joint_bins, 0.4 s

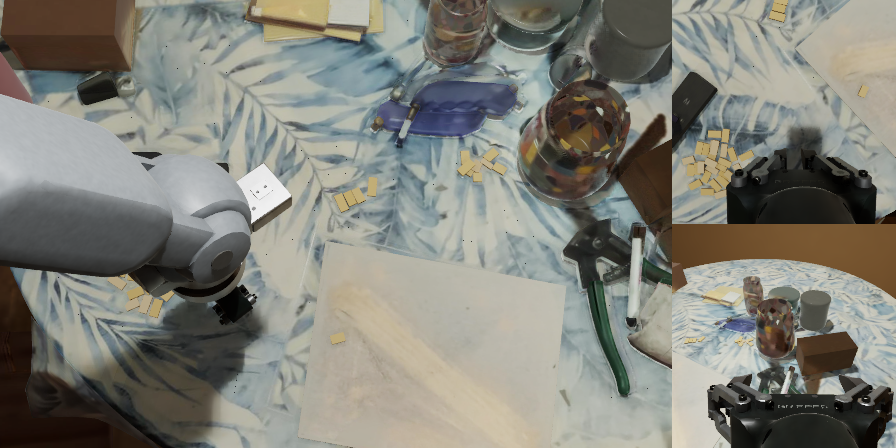R joints -121 72 70 136 20 -31 -37, 306 -330 186, 80 23 -56, 28 -96 1, 102. L joints 135 69 -55 -111 -126 29 -14, 344 150 51, 0 0 -100, -77 -64 0, 18. Camera 136 31 1041, 29 0 -96, 1 -100 0

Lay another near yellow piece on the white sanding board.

128 128 128 128 128 128 128 255 123 121 153 136 124 115 142 44
